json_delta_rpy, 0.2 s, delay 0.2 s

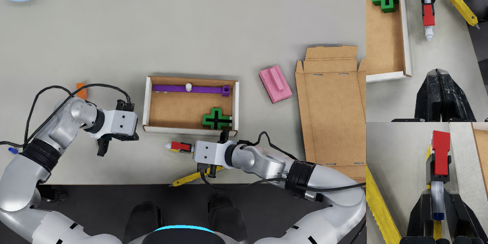R 255 -24 41, 24 67 -70, 97 -10 24, 12. L 268 122 100, -9 -62 -78, -99 13 0, 0. Camera 60 6 938, 28 1 -96, 3 -100 0

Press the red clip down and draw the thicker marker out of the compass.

{"right": {"position": {"x": 0.2, "y": -0.7, "z": -6.5}, "rotation": {"roll": 0.1, "pitch": 0.3, "yaw": 0.0}, "grip": 0.00}, "left": {"position": {"x": 0.7, "y": -8.6, "z": -1.3}, "rotation": {"roll": -0.6, "pitch": 0.1, "yaw": -0.6}}}
